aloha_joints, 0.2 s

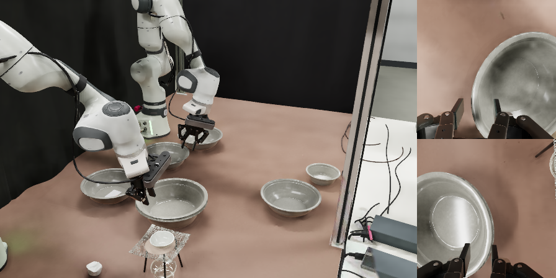R joints 32 -2 3 -144 26 152 19, 398 -208 154, 3 29 -96, -11 -95 -29, 31. L joints -10 -1 -22 -153 -26 141 48, 293 297 80, -26 -16 -95, -81 -50 30, 45. Camera 984 -1109 860, -35 83 -43, 92 39 0
[-0.174, -0.023, -0.392, -2.678, -0.451, 2.461, 0.835, 0.51, 0.565, -0.030, 0.059, -2.511, 0.450, 2.650, 0.330, 0.35]

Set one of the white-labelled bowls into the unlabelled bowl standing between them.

[-0.137, -0.097, -0.331, -2.669, -0.483, 2.350, 0.838, 0.50, 0.565, -0.030, 0.059, -2.511, 0.450, 2.650, 0.330, 0.35]
